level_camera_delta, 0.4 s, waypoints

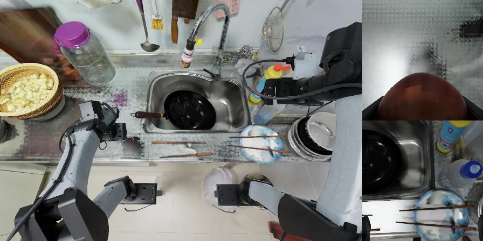R 288 399 268, 1 88 48, 100 1 -3, 98. L -290 635 238, -5 94 33, 99 2 10, 63. Camera 709, -2 91 42, 100 2 0

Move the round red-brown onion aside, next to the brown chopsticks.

R500500500 L550510475500515499494
